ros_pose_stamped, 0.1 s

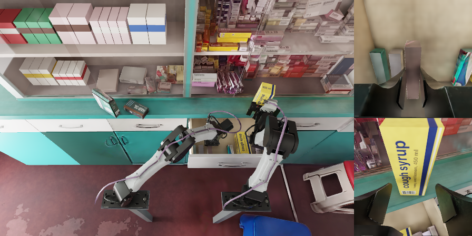R 465 -407 287, 95 -30 -5, -30 -95 1, 86. L 334 -143 95, 37 3 -93, 2 -100 -2, 24. Camera -165 26 1185, 53 2 -85, 2 -100 -1
right_pose: {position: {x: 0.4648, y: -0.4065, z: 0.2874}, orientation: {x: 0.716, y: -0.109, z: 0.681, w: 0.108}}
right_gripper: {position: 0.0862}
left_pose: {position: {x: 0.3341, y: -0.1435, z: 0.0949}, orientation: {x: -0.982, y: -0.009, z: -0.189, w: 0.013}}
left_gripper: {position: 0.0239}

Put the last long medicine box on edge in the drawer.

right_pose: {position: {x: 0.4657, y: -0.4056, z: 0.2880}, orientation: {x: 0.716, y: -0.106, z: 0.682, w: 0.105}}
right_gripper: {position: 0.0866}
left_pose: {position: {x: 0.3331, y: -0.1433, z: 0.0930}, orientation: {x: -0.982, y: -0.009, z: -0.188, w: 0.013}}
left_gripper: {position: 0.0173}
